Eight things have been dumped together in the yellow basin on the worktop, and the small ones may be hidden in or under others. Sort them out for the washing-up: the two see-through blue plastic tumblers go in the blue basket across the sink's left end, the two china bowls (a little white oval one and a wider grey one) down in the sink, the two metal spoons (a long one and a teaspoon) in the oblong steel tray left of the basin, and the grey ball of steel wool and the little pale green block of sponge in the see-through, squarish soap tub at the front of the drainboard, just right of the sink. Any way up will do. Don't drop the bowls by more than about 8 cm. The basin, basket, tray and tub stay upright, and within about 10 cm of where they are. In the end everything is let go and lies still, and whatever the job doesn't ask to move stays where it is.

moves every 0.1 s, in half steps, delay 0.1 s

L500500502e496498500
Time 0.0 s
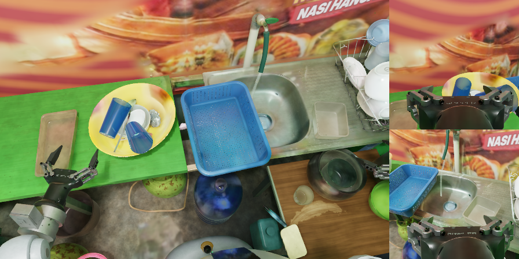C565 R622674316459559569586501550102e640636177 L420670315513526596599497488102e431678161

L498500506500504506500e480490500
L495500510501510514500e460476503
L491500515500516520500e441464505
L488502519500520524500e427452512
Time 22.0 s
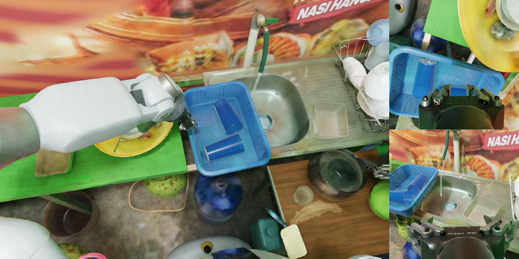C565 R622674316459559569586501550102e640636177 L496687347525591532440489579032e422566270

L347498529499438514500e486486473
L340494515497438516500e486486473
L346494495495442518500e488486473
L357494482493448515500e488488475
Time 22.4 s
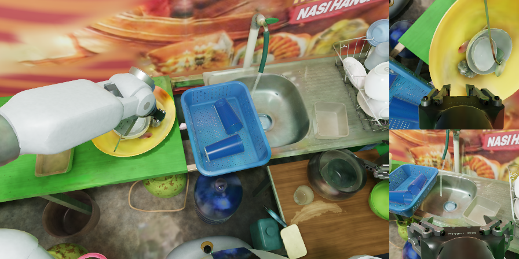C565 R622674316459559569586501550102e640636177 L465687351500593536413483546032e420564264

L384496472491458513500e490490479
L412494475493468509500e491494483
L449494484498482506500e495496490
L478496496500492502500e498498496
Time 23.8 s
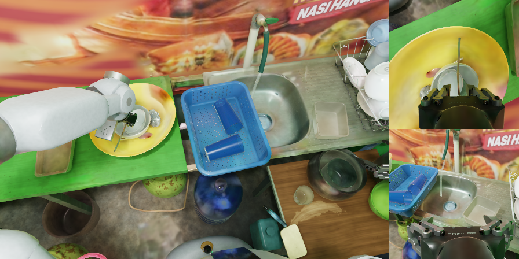C565 R622674316459559569586501550102e640636177 L440696348483595528405477520032e421564266

L491546511
L491546511e521516534
L493540511e526510530
L491532511
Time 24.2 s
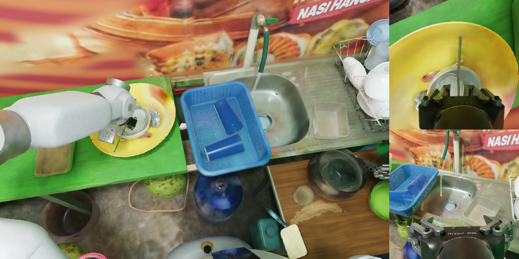C565 R622674316459559569586501550102e640636177 L439705350483595527405477520032e422568271

L493516507500500502468
L500504504500500500468
L502498502500500500479
L502500500500500500494
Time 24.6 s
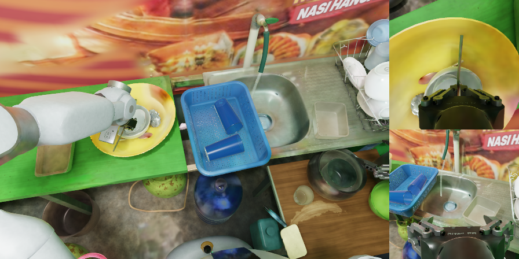C565 R622674316459559569586501550102e640636177 L438708351482595527405476520006e424569273

L500500500500500500494
L500500500500500500494
L502482500
L502464498
L493436485
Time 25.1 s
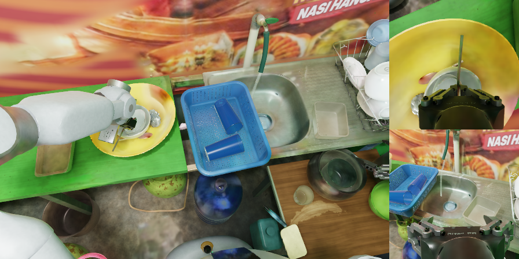C565 R622674316459559569586501550102e640636177 L438706351482595527405476520006e424567272

L483422466e501438436
L468420451e501434422
L459428442
L455432438
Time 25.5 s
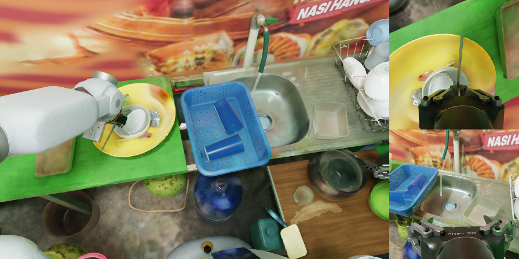C565 R622674316459559569586501550102e640636177 L433690344482594528405476520006e424557260

L455432440e500450410
L475460466e512466449
L491488487
L500504494
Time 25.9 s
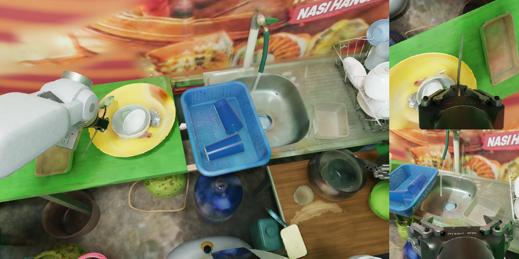C565 R622674316459559569586501550102e640636177 L426680336482594528405476520006e422550246

L500502496
hold
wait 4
L473510516504496496494e484512503
L402542544513486491494e447542512
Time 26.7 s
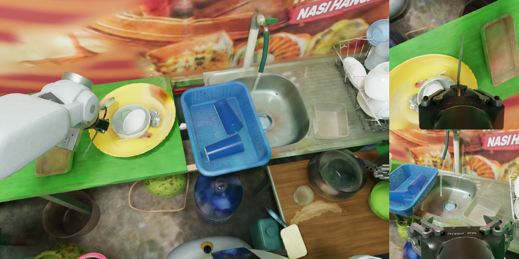C565 R622674316459559569586501550102e640636177 L426680336483595528405477520006e420551246

L305586554521472488494e408580516
L239622520519466492494e395604511
L237630472512470499494e406602500
L313594458506482502494e440572495
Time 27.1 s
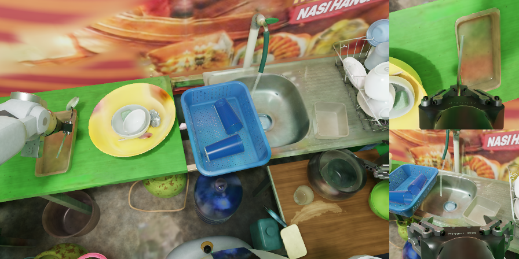C565 R622674316459559569586501550102e640636177 L388699342484592536402482502006e406564248

L415538479502492502494e476530498
L480502502
L498496506
L498498504
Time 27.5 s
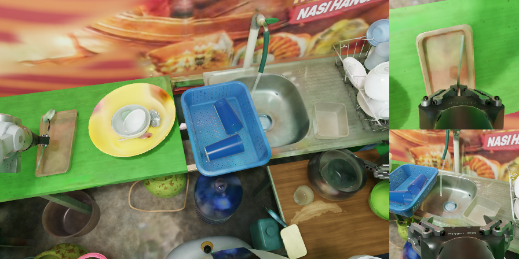C565 R622674316459559569586501550102e640636177 L371707337481591536402481496006e399572247

L498498504
L500498504
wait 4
L498516500
L498530500
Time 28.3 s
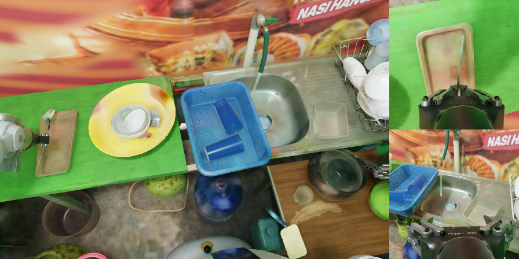C565 R622674316459559569586501550102e640636177 L371708338481591537402481496006e399573248

L500540496
L500540498
L500536498
L498532498
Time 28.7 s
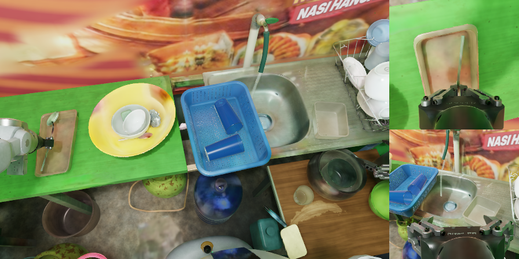C565 R622674316459559569586501550102e640636177 L371715338481591537402481496006e398577251

L498530500
L498530500
L498518498500500500526
L498506498500500500526
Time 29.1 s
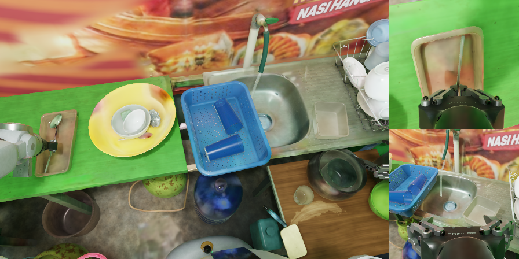C565 R622674316459559569586501550102e640636177 L371720338481591537402481496007e398580253

L498500500500500500521
L500500500500500500505
hold
hold
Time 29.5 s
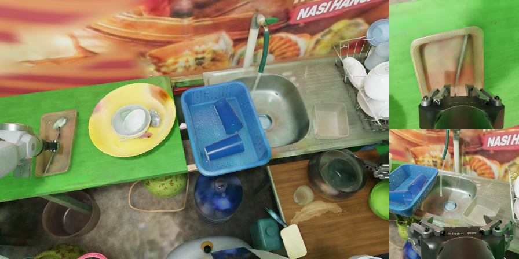C565 R622674316459559569586501550102e640636177 L371721338481591537402481496030e398580253

hold
L507460493
L513420487
L538406499
L560418505
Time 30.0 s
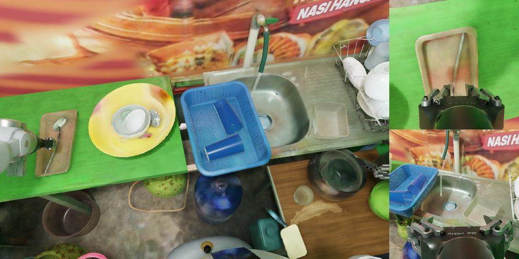C565 R622674316459559569586501550102e640636177 L372710337480591537402480495030e399574249

L573426510
L575428514
L579428517
L577428516
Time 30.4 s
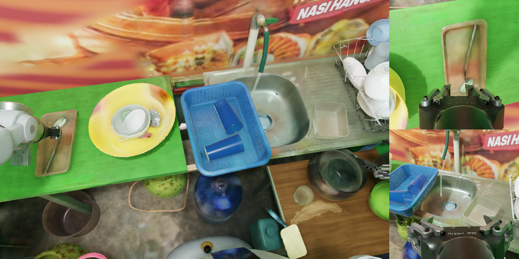C565 R622674316459559569586501550102e640636177 L385695339480591537402481495030e405564244

L547458510
L518488503
L500504494
L500504496
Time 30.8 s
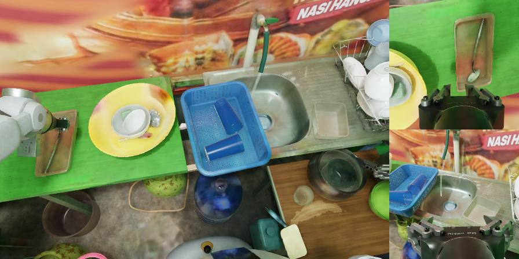C565 R622674316459559569586501550102e640636177 L393687341480591537402481496030e409559243

L500504496
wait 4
L504500502502498498500e494504498
L515502511507490491500e477516488
L528500524514478481500e456536476
L538496531518468471500e439554465
